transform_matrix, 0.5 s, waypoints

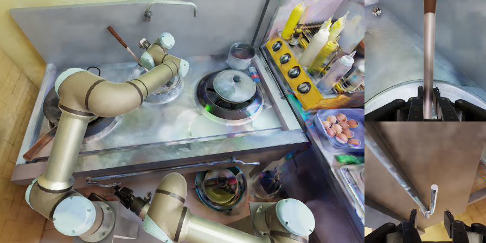R 153 344 -117, 51 86 -1, -35 20 -91, 44. L 851 258 109, 34 56 -76, 85 -53 0, 17. Camera -86 13 944, 53 0 -85, 0 -100 1
right matrix: 0.782 -0.353 0.513 0.153 -0.471 0.203 0.858 0.344 -0.407 -0.913 -0.007 -0.117; gripper: 0.044
left matrix: 0.400 0.850 0.342 0.851 0.641 -0.526 0.559 0.258 0.655 -0.004 -0.756 0.109; gripper: 0.017

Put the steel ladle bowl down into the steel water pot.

right matrix: 0.783 -0.352 0.513 0.153 -0.471 0.203 0.859 0.344 -0.406 -0.914 -0.007 -0.117
left matrix: 0.401 0.850 0.342 0.844 0.640 -0.527 0.559 0.246 0.655 -0.006 -0.755 0.078; gripper: 0.000
